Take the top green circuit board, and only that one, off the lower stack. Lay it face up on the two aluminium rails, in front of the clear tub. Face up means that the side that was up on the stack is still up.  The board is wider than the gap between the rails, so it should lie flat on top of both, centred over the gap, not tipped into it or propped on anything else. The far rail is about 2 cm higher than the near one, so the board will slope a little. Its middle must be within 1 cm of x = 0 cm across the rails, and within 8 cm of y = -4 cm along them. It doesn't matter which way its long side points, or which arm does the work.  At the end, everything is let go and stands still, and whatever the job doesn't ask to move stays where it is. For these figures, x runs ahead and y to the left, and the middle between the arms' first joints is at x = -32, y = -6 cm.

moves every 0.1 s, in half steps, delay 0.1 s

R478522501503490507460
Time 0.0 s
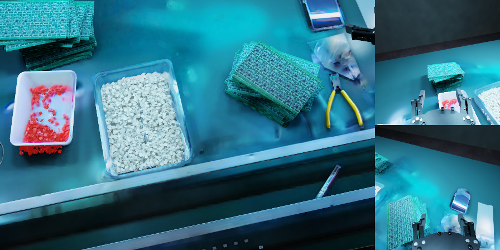C569 R588674374453557567582500557070e614672257 L397671337505524597600503494071e417694204

R456542499506480513460
R464546499502484510471
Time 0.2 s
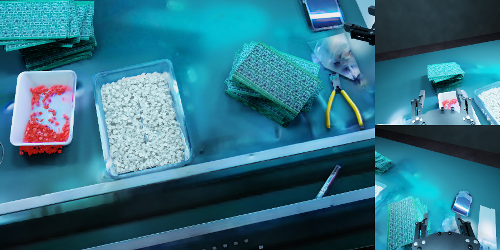C569 R585676374449554566579500561050e613673257 L397671337505524597600503494071e417694204

R468546499502486510489
R460552500506480513500
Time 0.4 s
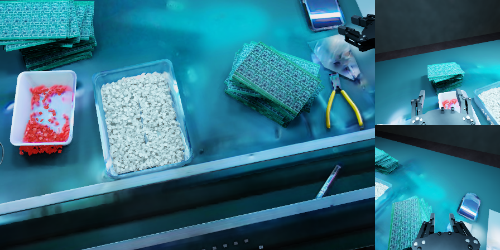C569 R581680374443551564576502566031e611675256 L397671337505524597600503494071e417694204

R468550497502484512500
R474548498502486510500e498502500
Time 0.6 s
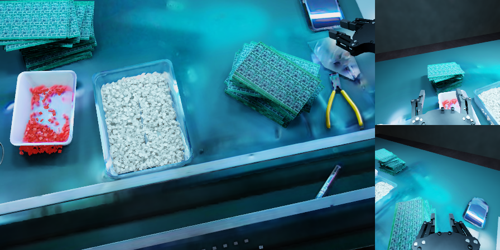C569 R577685374436547561571504571030e610676256 L397671337505524597600503494071e417694204

R472546500506484511500e499498504
R480554499503486509500
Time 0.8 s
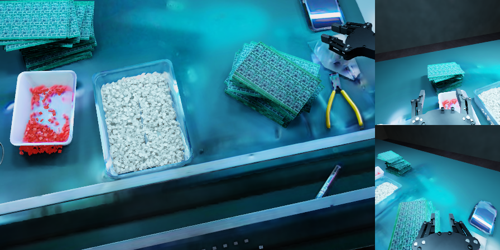C569 R574688374431543558566505575030e609677256 L397671337505524597600503494071e417694204

R488530500499492506500
R488520500501492506500
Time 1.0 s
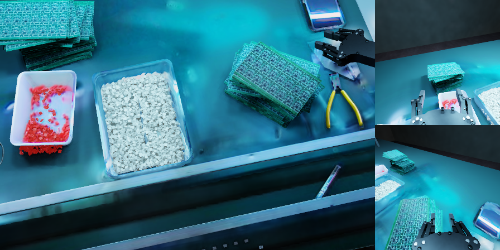C569 R572693373428541555563506578030e609677257 L397671337505524597600503494071e417694204

R488518502503490507500
R490524501501492506500
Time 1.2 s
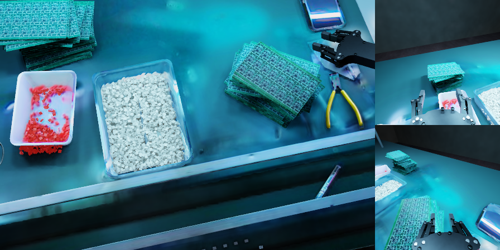C569 R571695373425539553560506580030e608677258 L397671337505524597600503494071e417694204

R491516503501494504500e505490507
R492514501501496504500e509488505
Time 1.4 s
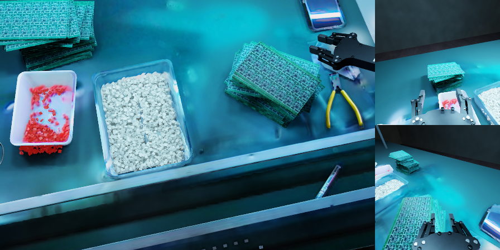C569 R570697373423537551558507581030e607676259 L397671337505524597600503494071e417694204

R498516502502496500500
R498516502502496502500
